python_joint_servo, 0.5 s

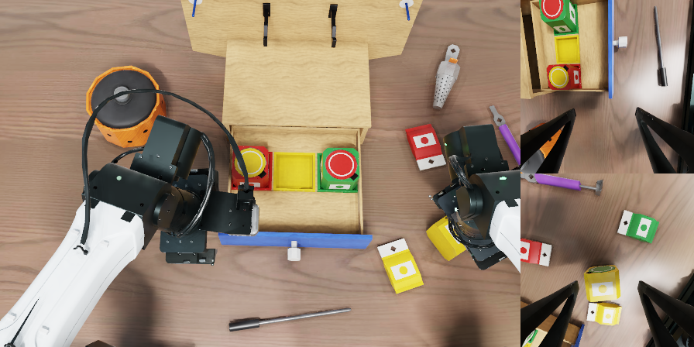R joints 7 78 46 -53 18 67, 232 -277 93, 12 -30 -95, -89 -46 3, 78. L joints -22 75 52 -53 14 71, 227 121 137, 13 -31 -94, -99 2 -15, 81. Camera 11 34 915, 35 2 -94, 1 -100 -2
right.servo_j([0.121, 1.362, 0.806, -0.918, 0.313, 1.170])
right.gripper.move(0.078)
left.servo_j([-0.381, 1.313, 0.901, -0.920, 0.245, 1.235])
left.gripper.move(0.081)

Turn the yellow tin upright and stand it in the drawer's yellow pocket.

right.servo_j([-0.256, 1.742, 1.175, -1.291, -0.270, 0.695])
left.gripper.move(0.082)
